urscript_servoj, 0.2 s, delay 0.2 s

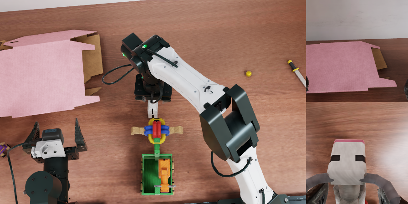R joints 35 130 112 -76 -4 43, 334 9 85, -12 0 -99, -13 -99 2, 53. L joints 5 2 1 -5 2 4, 243 265 191, 99 6 -11, 5 -100 -7, 96. Camera 38 20 909, 33 -1 -94, -7 -100 -1
servoj([0.6105, 2.2752, 1.9490, -1.3267, -0.0701, 0.7582]) # right
rq_move(116) # right
servoj([0.0890, 0.0300, 0.0241, -0.0959, 0.0311, 0.0740]) # left
rq_move(2) # left

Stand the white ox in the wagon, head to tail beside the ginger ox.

servoj([0.6164, 2.2484, 1.9238, -1.3073, -0.0686, 0.7542]) # right
rq_move(118) # right
